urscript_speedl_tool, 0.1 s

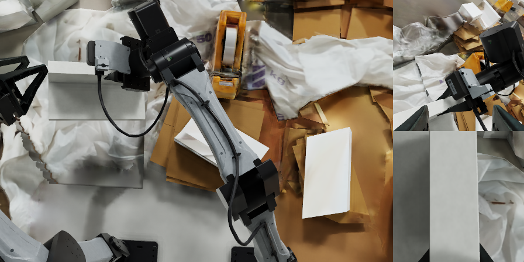R -184 762 262, -77 64 3, -4 -10 99, 22. L -265 566 202, 59 40 71, 80 -40 -44, 48. Camera 983, 0 98 17, 100 0 0

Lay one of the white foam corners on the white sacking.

speedl(in_tool([-0.042, -0.157, 0.188, 0.14, -0.71, 0.26]), a=5) # right
rq_move(211) # right
speedl(in_tool([0.002, -0.004, 0.002, 0.00, 0.00, 0.00]), a=5) # left
rq_move(130) # left
